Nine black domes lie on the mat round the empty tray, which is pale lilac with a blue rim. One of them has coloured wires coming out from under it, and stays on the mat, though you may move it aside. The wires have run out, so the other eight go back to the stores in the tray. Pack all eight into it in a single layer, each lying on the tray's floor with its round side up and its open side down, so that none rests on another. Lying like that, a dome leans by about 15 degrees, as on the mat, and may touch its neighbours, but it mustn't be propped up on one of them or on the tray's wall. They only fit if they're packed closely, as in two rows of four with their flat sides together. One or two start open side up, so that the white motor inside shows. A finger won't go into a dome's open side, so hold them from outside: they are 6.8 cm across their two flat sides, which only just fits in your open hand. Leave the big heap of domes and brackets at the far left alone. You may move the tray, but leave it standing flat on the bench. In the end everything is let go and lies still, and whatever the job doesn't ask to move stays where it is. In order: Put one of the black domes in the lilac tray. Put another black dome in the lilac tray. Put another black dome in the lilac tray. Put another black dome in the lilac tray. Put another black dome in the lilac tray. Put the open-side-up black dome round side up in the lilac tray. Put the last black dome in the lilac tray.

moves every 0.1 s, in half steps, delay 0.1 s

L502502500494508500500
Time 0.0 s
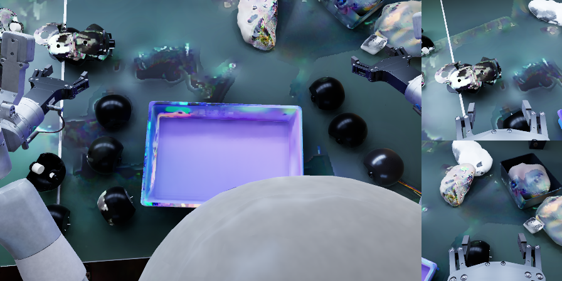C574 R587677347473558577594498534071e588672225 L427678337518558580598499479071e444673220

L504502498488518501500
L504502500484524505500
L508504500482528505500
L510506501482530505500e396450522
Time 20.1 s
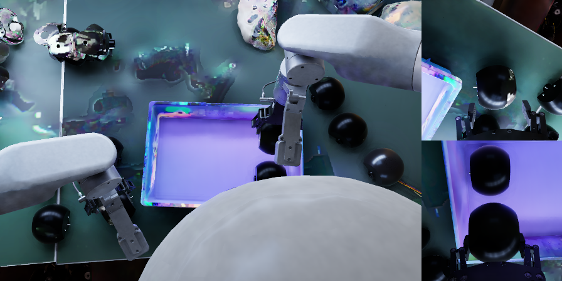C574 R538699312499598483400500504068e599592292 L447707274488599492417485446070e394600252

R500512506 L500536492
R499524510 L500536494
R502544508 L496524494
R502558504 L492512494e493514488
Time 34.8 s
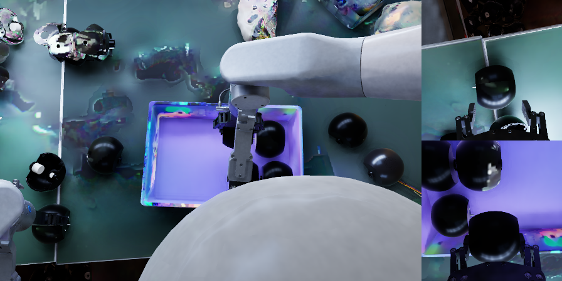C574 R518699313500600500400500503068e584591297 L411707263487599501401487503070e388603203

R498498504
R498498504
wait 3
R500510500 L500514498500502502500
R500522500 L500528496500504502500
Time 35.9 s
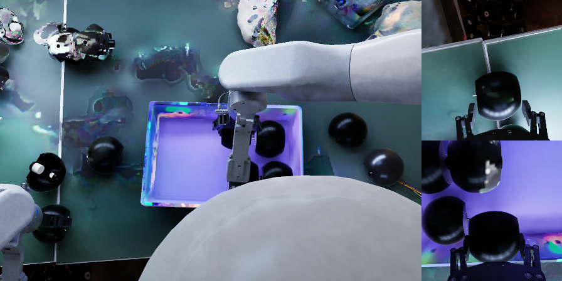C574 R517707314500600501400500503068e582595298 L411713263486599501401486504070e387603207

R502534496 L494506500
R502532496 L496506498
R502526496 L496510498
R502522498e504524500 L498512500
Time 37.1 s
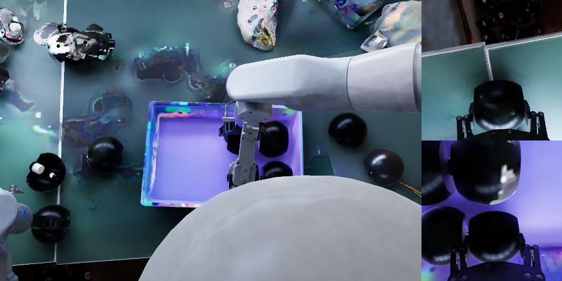C574 R521716314500600500400500503068e583601298 L410718262501600500400501505068e388603206

R504502498 L500498504502500500460
R504502498 L500498504e500494508
R504502498 L502498504e498494508
R504502498 L504502494
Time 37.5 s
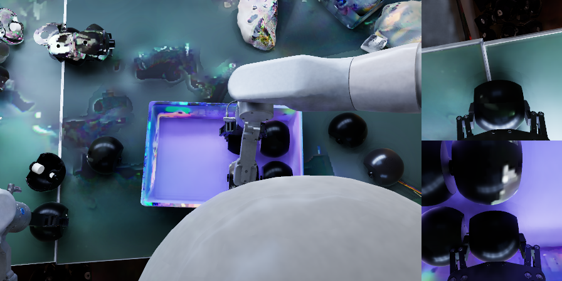C574 R521716314499600500400499504070e584601298 L409718263500600501400500504068e388602207

L502496498
L500492502
R502498500 L500484504
R502492500 L500476504
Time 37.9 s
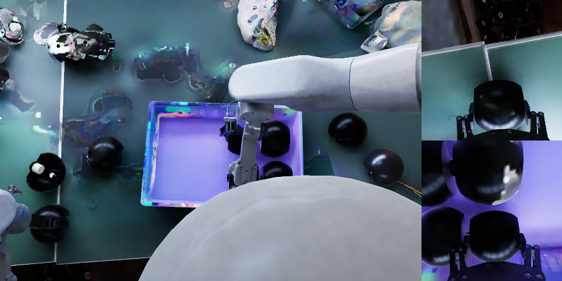C574 R522716314500600500400499504070e584601297 L410718262501600500400501505068e388602206

R500484500 L498462504
R500476500 L498450504
R498460502 L505438508
R496448502 L513432511
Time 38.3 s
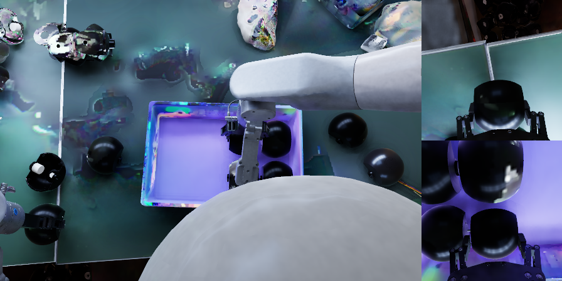C574 R522714314500600500400500504070e585600297 L410711261501600499400501505068e389602201

R506452504500496496500e514482495 L533444518e500484504
R516462505501494490500e506484496 L549458523e492484528
R518470503501496490500 L559468518
R508480500500496494500 L535480512
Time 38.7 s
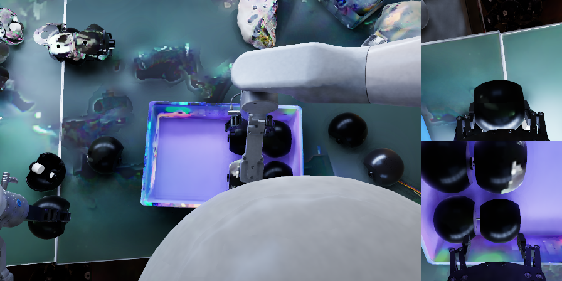C574 R525705314505600500400505502070e587595296 L418698265501600500400501504068e389600201

R520486501500490496500 L539492514
R538488500498484494500 L557498516
R552486505500484494500 L571498518
R536490504500490496500e512476493 L547498513
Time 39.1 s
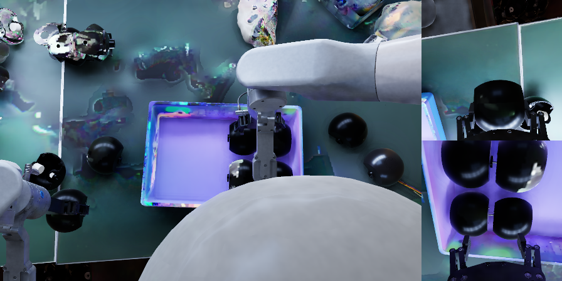C574 R531702314509600500401509494070e589592295 L428696268500600501400500504068e387601209

R536494504500490498500e519480491 L549500513
R546494505502482498500 L563502518
R556494503500482498500 L575502519
R538496502500490498500 L551502511
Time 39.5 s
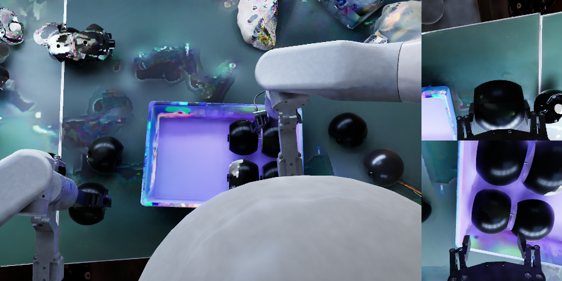C574 R540701315511599502402512483070e595589293 L440696271500600501400500504068e387603221

R538496504500488498500 L553502511
R548498501500482500500e549512479 L565500516
R556498503500482500500e560518472 L577500519
R536500498498490500500 L553502513
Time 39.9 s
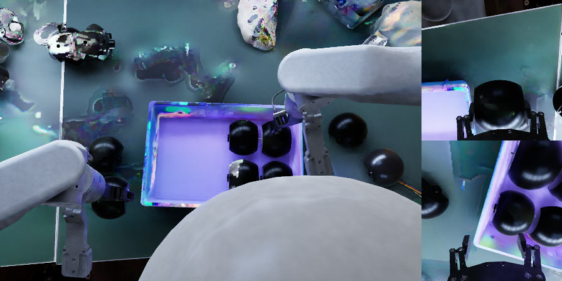C574 R550701316513599504405514471070e602589290 L451696275499600501400499504068e388606235

R534500498500490500500 L553502513
R546500501500482500500 L567502516
R558498502500482500500e554518463 L579502517
R538498502500490500500e544520473 L558502510
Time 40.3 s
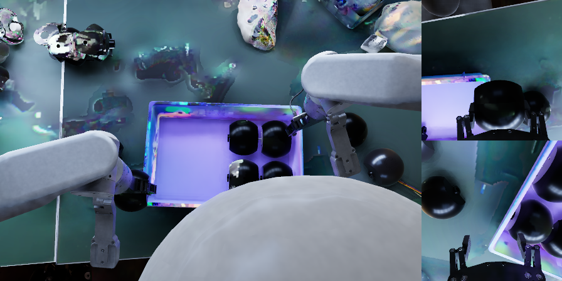C574 R558701316513599505408514462070e609590286 L460696278499600501400499504068e392608247

R536502498498490502500 L558502510e536498562
R546500501500482500500 L571502514e549494577
R556500501500484500500 L579500521
R536500500498490502500 L557502512
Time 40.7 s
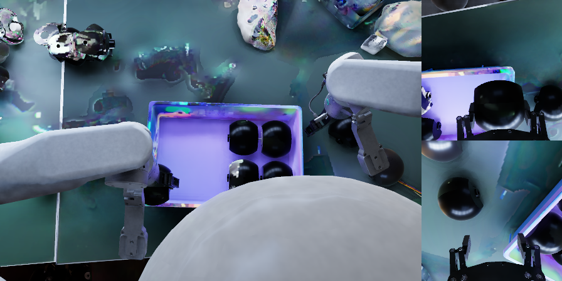C574 R569701317512599508414515450070e619593279 L473696281499600501400499505068e401607263

R536502500498490502500 L562500510
R546504503500484500500 L575502513e564490564
R548504501500484500500 L583502513e572482567
R532504498500490500500 L557500514
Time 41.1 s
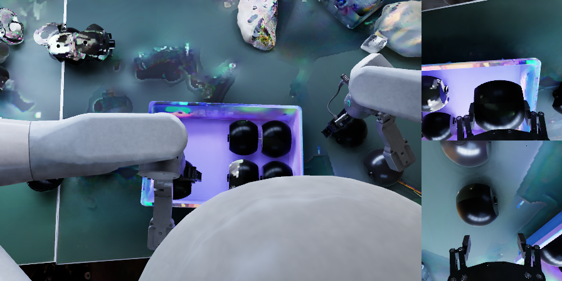C574 R578702317511599509421514441070e624594273 L485696285499600501400499504068e411606274

R524506499500490500500 L554502505
R522508499500486502500 L554504501e546492531
R520508497498488502500 L552504499e546482531
R518506497498492500500 L540502502
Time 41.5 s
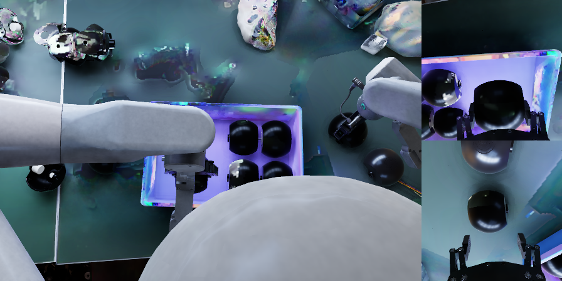C574 R583703318510599510427514434070e628596268 L492697287499600501400499505068e420602281

R516506499500494500500 L538502498
R510504501500496500500 L532502494e529486516
R506506500498494500500e498494504 L531504492496498496490e531478514
R504508502500492500500 L526504498
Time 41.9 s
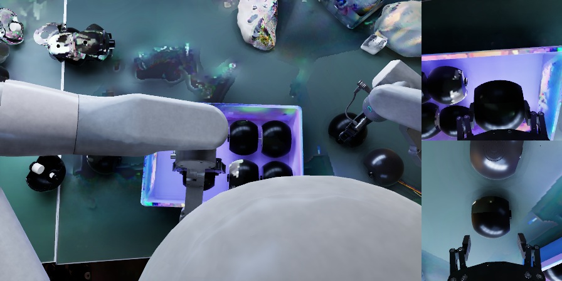C574 R586705317509599510430514430070e629596267 L496697289498600501400498504068e426598284

R504506504502494500500 L530506494
R502506502500494500500 L533508490496500494490
R504506500500492500500 L533508488496500494490e525494510
R504506502500494500500 L531506488496500494490e527486510
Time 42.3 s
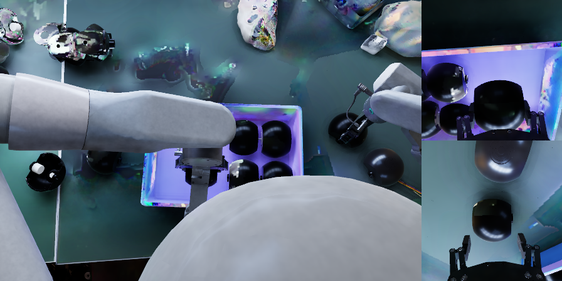C574 R587706317509599511434514426070e629595267 L497698290498600502400498505068e429596285

L522502493
L523502489496500496490
L523502487496500494490
L523502485496500494490
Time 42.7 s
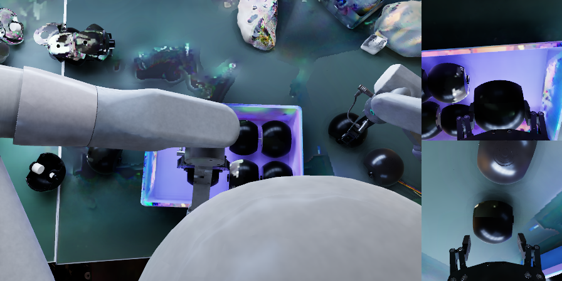C574 R587707317509599510435514425070e629595267 L498699290497600502400497505068e432593286

L523500485496500494490
L523500485496500494490
L517502489
L510502493
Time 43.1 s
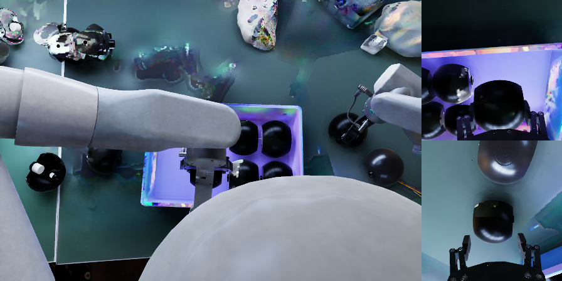C574 R587707317509599510435514425070e629595267 L500699289499600501400499505068e432594286

L506500496
L504500498
hold
hold
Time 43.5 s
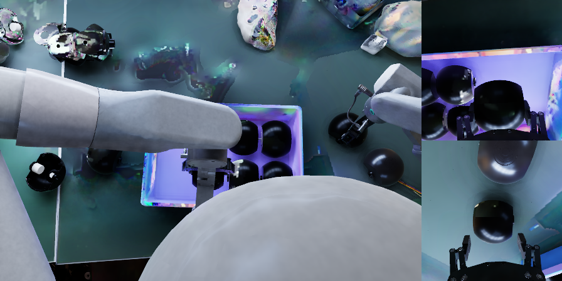C574 R587707317509599510435514425070e629595267 L501699289500600501400500505068e432595287

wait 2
R500514502 L500512498
R500528506 L500524498
R502538500 L498544498
R502540494 L498556498500498502490
R504528496 L496550496
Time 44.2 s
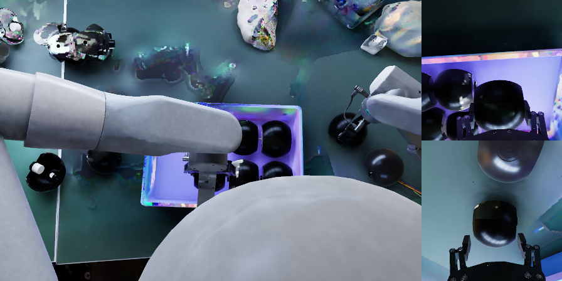C574 R587712319508599511435514425070e627597269 L501705288501600501400501504068e433598287

R508514500e502518500 L496540498
R506508502e504516496 L496532502
R506508498 L496530500
R506510496 L498524500
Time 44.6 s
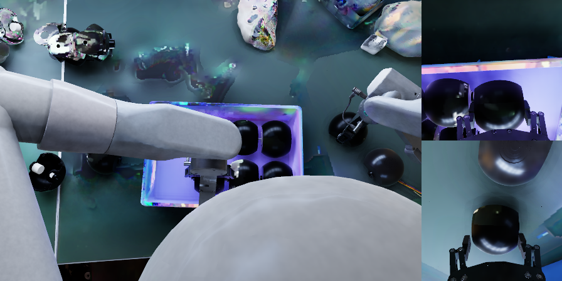C574 R588715320509599511435514425070e627599270 L501713288500600500400500504068e436603288

R502514498 L498522500
R502516498494502504500 L502514502
R500514496487502509500 L506508500
R502510498485500511500 L508504500
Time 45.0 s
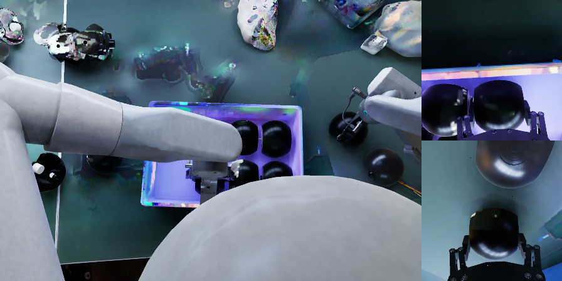C574 R588717319506600508434510425070e626600271 L502716288500600500400500504068e437605289

R504508498485500511500 L510506501
R504504502494500506460 L506504502500500500514
R504502502500500500460e502508496
R502500500500500500460e504510494
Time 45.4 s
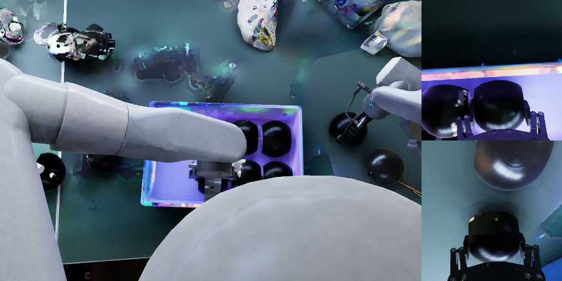C574 R588718319500600500434500425068e625600272 L503717288500600500400500504068e439606289

R500502496498502500460
R502502496498502500460
hold
hold
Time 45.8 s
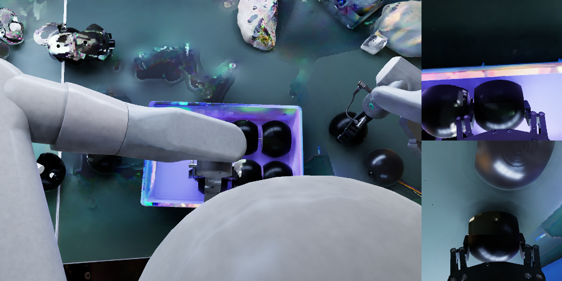C574 R588718319500600500434500425068e626601272 L503717288500600500400500504070e438606289

hold
R500496500 L498498500
R500492500 L498494500
R500484500 L498484500
R498476502 L500476502
R498460504 L500462504
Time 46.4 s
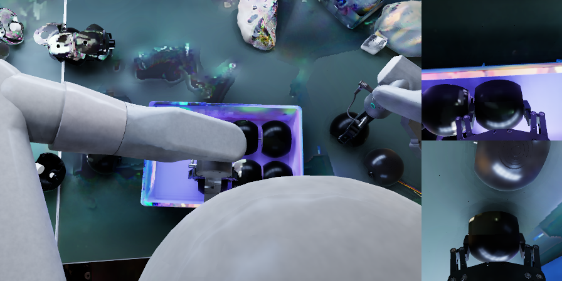C574 R588717319500600499434500425068e626600271 L503716288500600500400500504070e438605289

R498448504 L498450502
R492436505502506500490 L482444507500504500500
R486432505502514500490 L463444508500510500500
R466444506504516502490 L443462513502510500500
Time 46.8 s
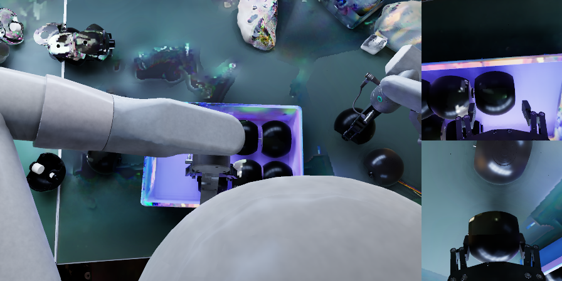C574 R588708318501600499432499426068e628597268 L502707287500600499400500505070e435600288

R450456503504516500490 L431478512502508500500
R442464498500514500490 L425486509502508502500
R462478498500506500490e481472521 L451492507
R460490500500508500490e474466528 L451496507500506500500
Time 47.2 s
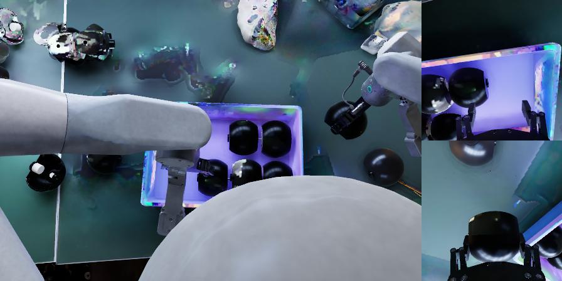C574 R579698318500600500423500436068e628596268 L490701289500600500401500513070e424593282

R446490503502512498490 L436498506500510500500
R432492504502512498490 L423498509502508502500
R454496497500506500490 L450498505
R456496499502506500490 L449498507500504500500e452514461
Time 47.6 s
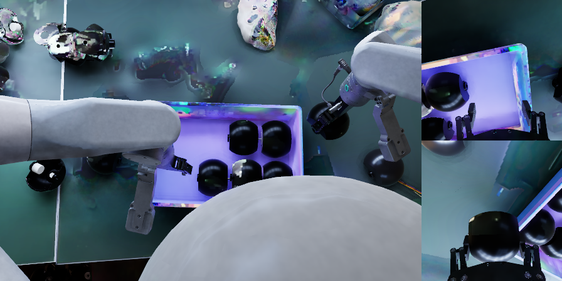C574 R569697318500600500417500444068e622591275 L478701290500600500402500519070e415591276

R442498496500514500490 L435498508500508500500e441518448
R432498496500514498490 L428500506500506500500
R456500499500508498490 L452500503
R456500499500506500490 L450498505500506500500
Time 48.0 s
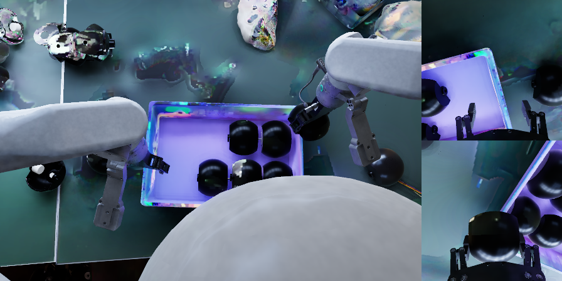C574 R557696317500600500412499452068e614589282 L465701292500600500403500524070e404593266

R444500501500514500490 L435498508500510500500e457516443
R432500498500514498490e458510531 L423498509500506500500e452524435
R454498499502508498490e475512520 L452500505
R450502493500508502490 L452500505500504498500
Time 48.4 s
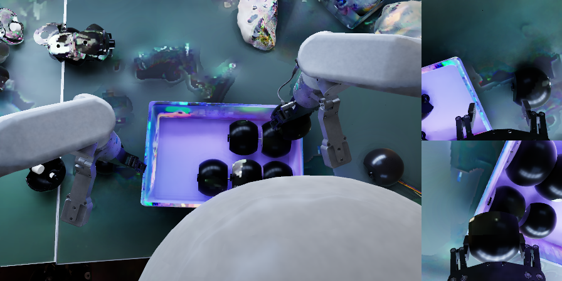C574 R546696317500600500408500460068e607589287 L453701293500600500405501530070e397595256

R440500494500512500490 L437500508500510498500
R430500496500512500490 L423500509500506500500
R452500497500508500490 L449498509
R452500497500508500490 L449496509500504500500
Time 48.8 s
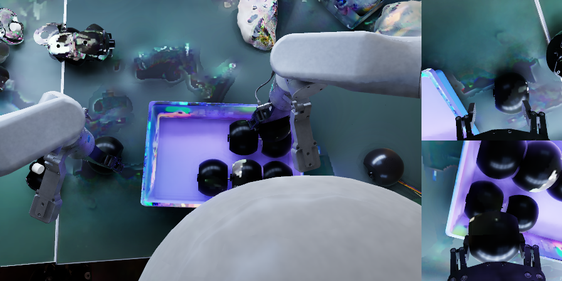C574 R535696316500600500405500469068e599590291 L441701294501600499406502535070e392597247

R440500496500514500490 L435496510500508498500
R428500494500514500490 L425498509500506498500
R452500495500508500490e467512514 L450500505
R452500495500508500490e465512512 L450502505500502498500
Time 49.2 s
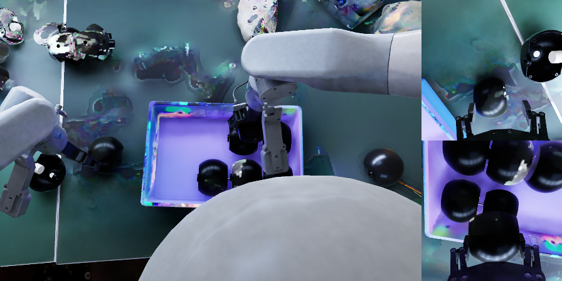C574 R524696316500600500402500478068e591591295 L429701295503600498409503541070e390598240

R440500496500514500490 L436502506498506496500
R432500494500512502490 L430502504496504496500
R450500495500508500490 L450500505
R460502496500510500490 L460504506498502496500
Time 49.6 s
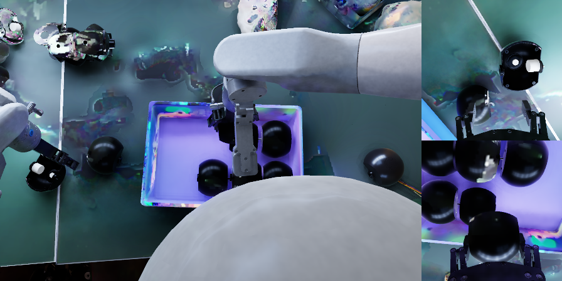C574 R514696316500600500401500486068e583593297 L419701296506600497411507544070e388599236

R462504496500512500490 L462508506498502494500
R466504494498510500490e464494504 L462508504498500496500
R472502494498508500490e468488502 L470506504
R480500503502506500490 L476504505498500498500
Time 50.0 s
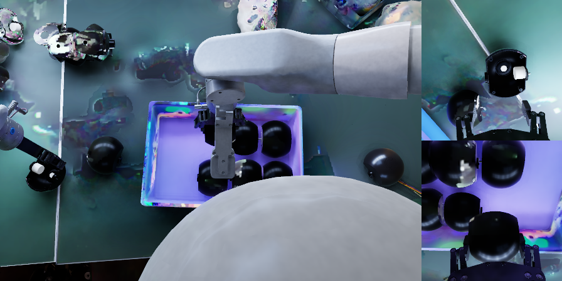C574 R507697314500600499400500495068e576594298 L411703297510599495412511545070e388598236

R486500501 L486502503
R490502499500504500490 L488506503
R488504497500506500490 L492508502500502498500
R488504497500506500490 L492510500
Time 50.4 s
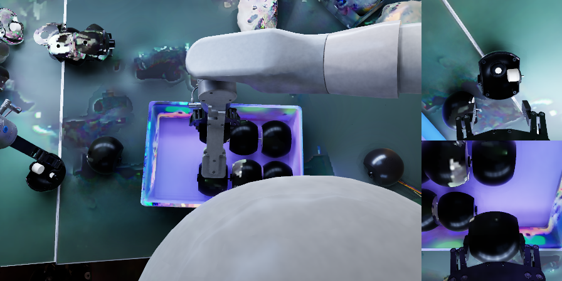C574 R505698315500600500400500499068e574593298 L409703297511599494412512545070e388598236

R488504495 L490512499498500498500
R488504497500506500490 L490512499
R488504497e486494499 L490510499498500500500
R492502498e490492499 L496506498
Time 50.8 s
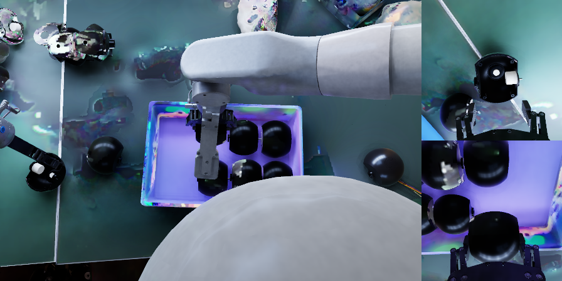C574 R502699315500600500400500503068e572594299 L407706298514599493412515546070e389598238

L496502498e498508498
hold
hold
hold
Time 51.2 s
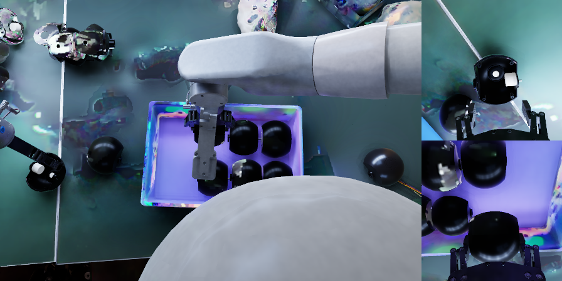C574 R502699315500600500400500504068e570594299 L407706298514599493413515546070e389599238

hold
hold
hold
hold
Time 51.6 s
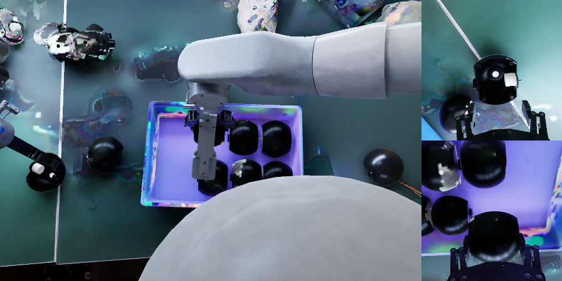C574 R502699315500600500400500504068e570594299 L407706298514599493412515546070e389599238

hold
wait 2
R500512500
R500524500
R500542496
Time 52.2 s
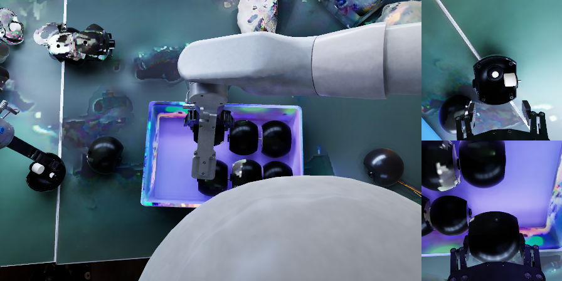C574 R502700315500600501400500504068e570594299 L407706297513599493412515546070e389599238

R500554496
R500550496
R500540496
R500532498e504536500
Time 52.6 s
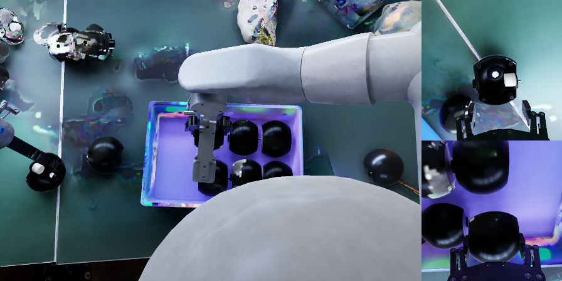C574 R501709315500600501400500503068e568600299 L407706297513599493412515546070e389599238

R502530498e508538500
R500526494
R500522496
R506514498
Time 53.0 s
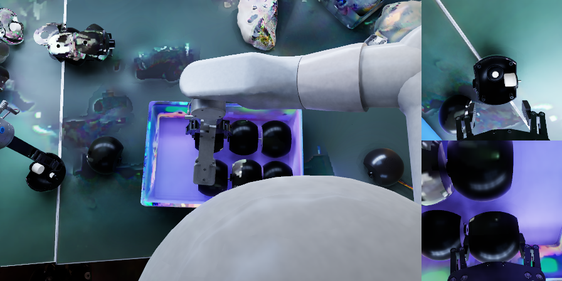C574 R502714315500600501400500503068e568605299 L407706297513599493412515546070e389599238

R512508499
R516506499
R516506499e522514499
R512504499498502500514e518514499
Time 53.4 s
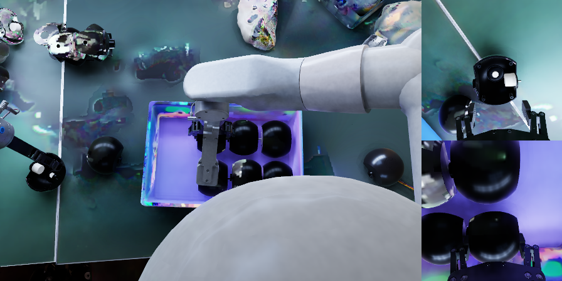C574 R503716314500600500400500503068e569606299 L407706297513599493412515546070e389599238

R504504496
hold
hold
hold
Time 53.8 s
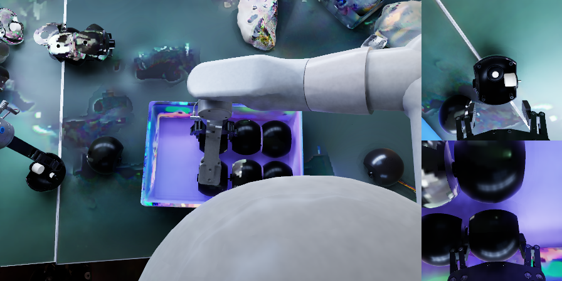C574 R504716315500600500400500504070e571607299 L407706297513599493412515546070e389599238

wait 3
R502496500
R502492500
R500484500
R500476502
R500460502
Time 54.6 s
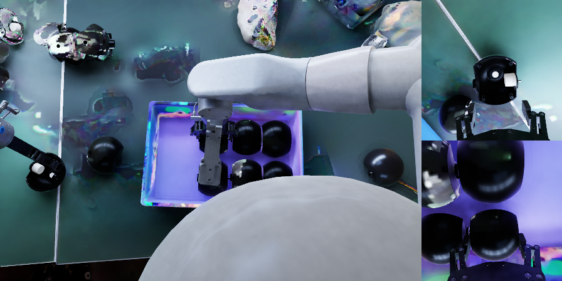C574 R505715314500600499400500504070e572606299 L407706297513599493412515546070e389599238

R500448502
R514444505
R532444506
R552454507
